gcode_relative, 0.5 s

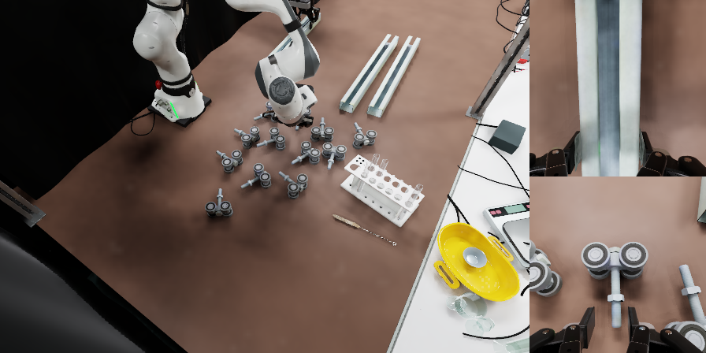R 443 -419 41, -15 49 -86, 96 29 0, 36. L 138 215 28, 1 0 -100, -100 -2 -1, 57. Camera 843 -1145 870, -36 46 -81, 84 54 -7

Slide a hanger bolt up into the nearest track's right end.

T1 G91 G1 X-0.7 Y3.7 Z-9.6 A0.1 B0.0 C0.5 S0.0
T2 G91 G1 X0.0 Y0.0 Z0.0 A0.0 B0.0 C0.0 S30.3
